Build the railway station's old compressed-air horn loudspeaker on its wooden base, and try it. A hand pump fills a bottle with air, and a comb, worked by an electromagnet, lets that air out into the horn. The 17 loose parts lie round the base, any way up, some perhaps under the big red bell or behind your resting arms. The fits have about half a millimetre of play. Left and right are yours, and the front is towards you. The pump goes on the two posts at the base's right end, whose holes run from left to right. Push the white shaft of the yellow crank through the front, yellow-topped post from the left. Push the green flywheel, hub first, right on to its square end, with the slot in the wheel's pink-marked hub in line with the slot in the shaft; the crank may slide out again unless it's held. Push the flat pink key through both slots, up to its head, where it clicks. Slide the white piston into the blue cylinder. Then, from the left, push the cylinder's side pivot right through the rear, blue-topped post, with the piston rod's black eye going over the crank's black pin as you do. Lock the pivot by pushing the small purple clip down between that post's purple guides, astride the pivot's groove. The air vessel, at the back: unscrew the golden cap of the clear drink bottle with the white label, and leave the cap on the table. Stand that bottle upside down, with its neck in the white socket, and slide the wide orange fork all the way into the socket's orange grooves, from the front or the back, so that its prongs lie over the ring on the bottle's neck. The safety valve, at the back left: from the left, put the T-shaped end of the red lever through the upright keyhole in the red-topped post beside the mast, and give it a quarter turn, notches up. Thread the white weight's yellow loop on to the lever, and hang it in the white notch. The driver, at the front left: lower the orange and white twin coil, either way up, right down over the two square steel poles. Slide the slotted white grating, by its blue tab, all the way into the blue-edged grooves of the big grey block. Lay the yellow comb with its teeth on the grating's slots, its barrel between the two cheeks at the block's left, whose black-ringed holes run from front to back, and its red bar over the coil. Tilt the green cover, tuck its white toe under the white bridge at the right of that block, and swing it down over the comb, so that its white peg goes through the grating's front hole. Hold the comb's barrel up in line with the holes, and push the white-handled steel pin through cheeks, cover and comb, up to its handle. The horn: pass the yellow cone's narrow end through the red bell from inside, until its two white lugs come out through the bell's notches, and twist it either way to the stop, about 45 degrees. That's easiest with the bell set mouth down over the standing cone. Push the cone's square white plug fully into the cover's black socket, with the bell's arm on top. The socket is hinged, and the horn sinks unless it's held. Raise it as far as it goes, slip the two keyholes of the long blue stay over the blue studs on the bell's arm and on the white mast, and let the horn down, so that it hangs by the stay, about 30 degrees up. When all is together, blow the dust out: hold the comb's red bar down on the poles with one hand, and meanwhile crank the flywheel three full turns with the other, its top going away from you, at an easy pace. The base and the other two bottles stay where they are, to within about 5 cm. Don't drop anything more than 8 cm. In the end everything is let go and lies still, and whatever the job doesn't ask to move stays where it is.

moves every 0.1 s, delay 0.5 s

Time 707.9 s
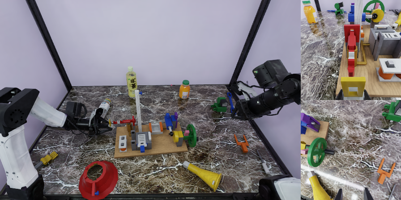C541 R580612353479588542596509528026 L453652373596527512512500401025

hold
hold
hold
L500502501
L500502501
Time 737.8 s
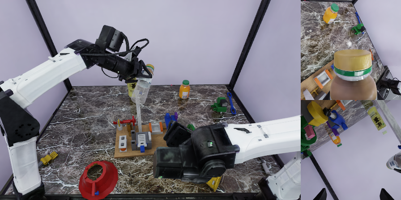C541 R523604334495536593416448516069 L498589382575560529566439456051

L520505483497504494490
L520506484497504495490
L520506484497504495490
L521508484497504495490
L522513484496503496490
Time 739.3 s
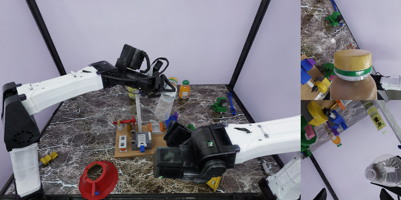C541 R523604334495536593416447516069 L520594368586548516550427454051

L512521493496502500490
L512522492496503501490
L510522493496502501490
L509522494496502501490
L509521494496502501490
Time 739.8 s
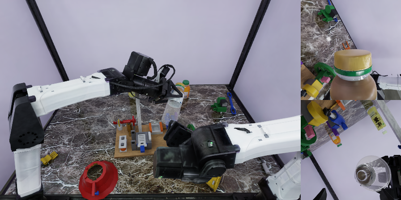C541 R523604334495536593416447516069 L527598364588546513546424455051

L507520494497502502490
L506521495497502502490
L504520496497502502490
L503518497497502502490
L503519497497501503490
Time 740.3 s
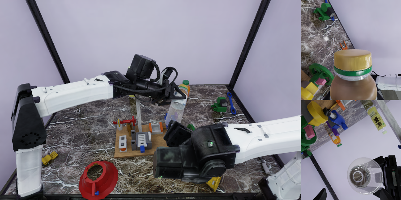C541 R523604334495536593416447516069 L530599363589544511544422455051

L502520497497501503490
L502519497497501503490
L501514497497501502490
L501504498
L501498499
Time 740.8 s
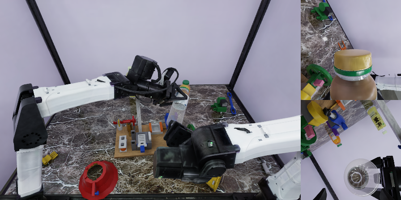C541 R523604334495536593416447516069 L531599362590543510543422455051

L500496499
L500496500
L500496500
L500496500
L500497500
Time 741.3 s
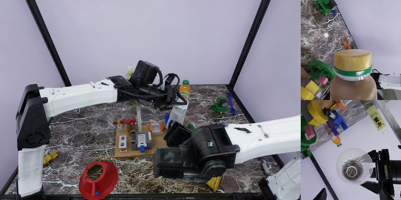C541 R523604334495536593416447516069 L531605362588547508545422457051

L500497500
L500497500
L500497500
L500497500
R501501504 L499497500
R501502508500501500500 L499497500
R501504515 L499497500
R500506522500502501500 L500497500
R499509525 L500497500
R496508523 L500497500
R493507518 L500497500
R493505513 L500497500
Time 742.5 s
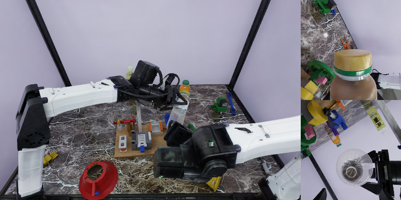C541 R523604335495535593416448515069 L531605361588546508545421457051

R493504511 L500497500
R495504511 L500497500
R496504512 L500497500
R497504512 L499497500
R497503509 L500497500
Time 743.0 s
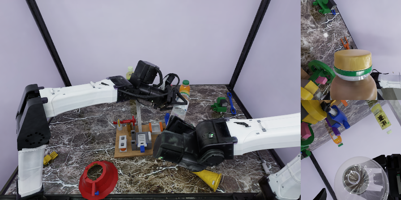C541 R524606342497535594416449517069 L531605361588546508545421457051

R497503507 L500498500
R498502506 L499498500
R498502506 L499498500
R499502505 L499498501
R499502504 L499498501
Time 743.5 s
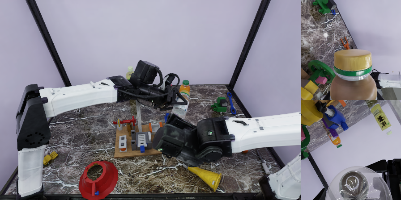C541 R524608346497535593416449516069 L531605361588546508545421457051

R499502503 L499498501
R500502503 L499498500
R500501503 L500498500
R500501502 L499498500
L500498500
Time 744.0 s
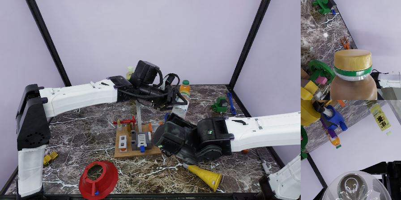C541 R523608347496535593416449516069 L531605361588546508545421457051

hold
hold
hold
hold
hold
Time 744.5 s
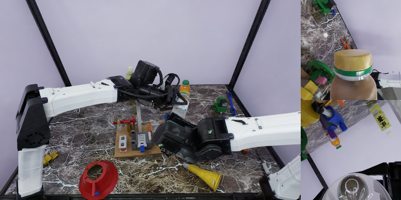C541 R523608348496536593416448516069 L531605361588546508545421457051

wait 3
R500500500500501500473
R500500500500501500473
R500500500500501500481
R501500500500501499490
R501500500500501499491
R501500500500501499491
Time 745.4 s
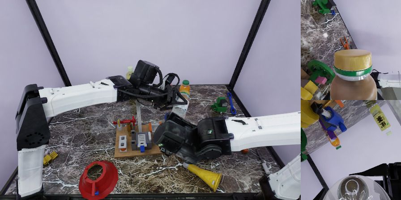C541 R523608348496536593417447516065 L531604361588546508545421457051

hold
hold
hold
hold
hold
hold
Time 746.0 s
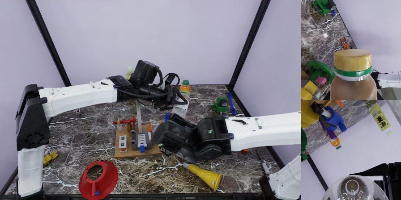C541 R523608348496536593417447516052 L531604361589546508545421457051

hold
hold
hold
hold
hold
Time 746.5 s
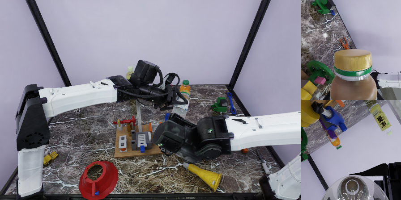C541 R523608348496536593417447517052 L532604361589546508544421457051

hold
L499501500500500501514
L499501500500500501514
L499501500500500500512
L499502500
L499503499
L499502499
L499502499
L499503500
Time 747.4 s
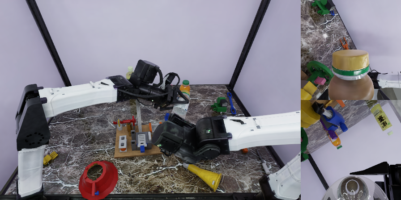C541 R523609348497536593416448518052 L532604361589545508544421457063

L497502501
R499498500 L494502502499499501500
R499498500 L488498501
R499498500 L482495500
R500498500 L478493500
L478493501
L481495500
R500498500 L485502500
R500498500 L487508500498501503500
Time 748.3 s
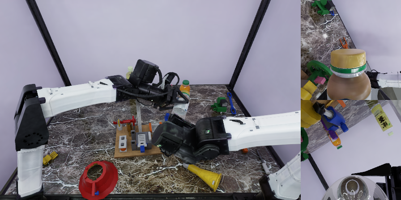C541 R523609348497536593416448517052 L531603361589545508544421457064

L491512500498501503500
L490511501498501503500
L490508501498501503500
L488506501499501503500
L490506501
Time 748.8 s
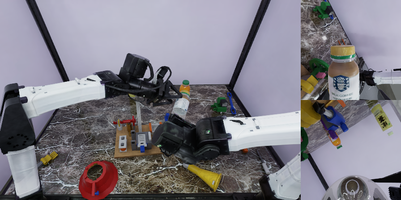C541 R523609348497536593416448517052 L524596361590543510543421456064

L492507501
L495510501498501502500
L496512501498501503500
L496513502498501503500
L497511502498501502500
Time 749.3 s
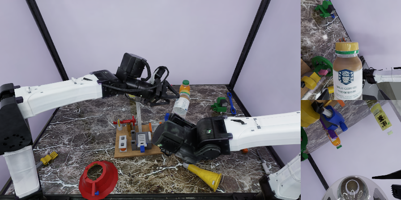C541 R523608348497535593416448517052 L522596360589544510544421457064

L497510502
L499509501
L500506500
L501504500
L501504500
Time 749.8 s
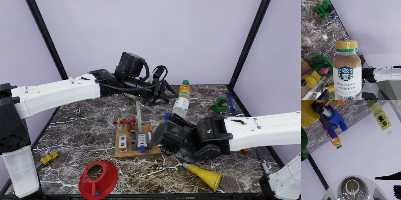C541 R523608348497535593416448517052 L521596360589544509543421456064

L501504501
L501504501
L501503501
L501502501
L501503501
